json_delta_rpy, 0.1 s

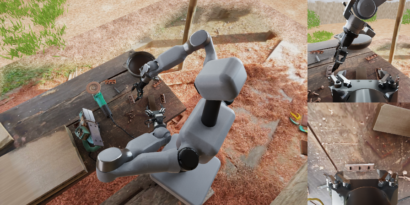R 554 -78 34, 31 44 -85, -82 57 0, 87. L 354 -62 126, 63 -67 -40, -73 -68 0, 87. Camera 2 469 1228, 28 -43 -86, -83 -56 1

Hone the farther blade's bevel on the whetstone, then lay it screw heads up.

{"right": {"position": {"x": 0.4, "y": 0.1, "z": -0.9}, "grip": 1.00}, "left": {"position": {"x": -0.5, "y": 0.7, "z": -5.1}, "grip": 1.00}}
